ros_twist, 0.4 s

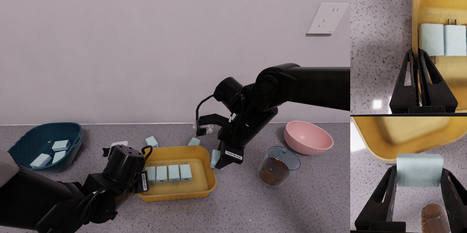R 380 -95 130, 9 23 -97, 96 -28 2, 47. L 360 143 64, 68 -7 -73, 7 -98 16, 7. Camera 120 31 489, 77 -1 -64, -1 -100 0

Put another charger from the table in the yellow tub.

right_twist: {linear: {x: 0.046, y: 0.076, z: -0.062}, angular: {x: 0.04, y: -0.06, z: 0.45}}
right_gripper: {position: 0.002}
left_twist: {linear: {x: 0.000, y: 0.000, z: 0.000}, angular: {x: 0.00, y: 0.00, z: 0.00}}
left_gripper: {position: 0.002}
